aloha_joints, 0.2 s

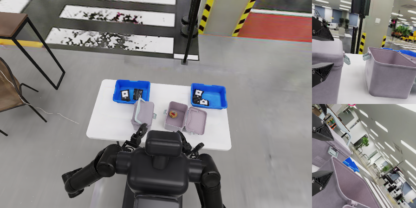R joints 41 -17 6 -114 -46 -6 32, 315 -116 153, 83 56 1, 43 -63 -65, 59. L joints 34 48 -31 -136 -62 27 4, 332 110 166, 88 -40 -25, -30 -8 -95, 44. Camera -131 18 1343, 49 3 -87, 9 -100 2
[0.597, 0.830, -0.535, -2.377, -1.075, 0.472, 0.075, 0.42, 0.721, -0.290, 0.108, -1.994, -0.795, -0.101, 0.550, 0.56]

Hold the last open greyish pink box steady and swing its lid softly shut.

[0.649, 0.873, -0.516, -2.474, -1.058, 0.506, -0.004, 0.43, 0.763, -0.255, 0.114, -1.963, -0.906, -0.175, 0.537, 0.62]
